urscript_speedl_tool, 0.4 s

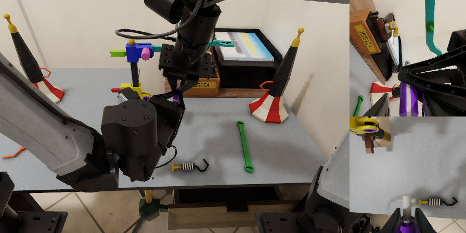R 11 268 401, -18 95 24, 98 19 0, 14. L 7 278 369, 33 0 94, 19 -98 -6, 32. Camera 465, 2 66 75, 100 -3 0

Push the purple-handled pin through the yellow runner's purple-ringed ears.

speedl(in_tool([-0.001, -0.001, 0.000, 0.00, 0.00, 0.01]), a=5) # right
rq_move(255) # right
speedl(in_tool([0.001, -0.001, 0.001, 0.00, 0.01, -0.01]), a=5) # left
rq_move(255) # left
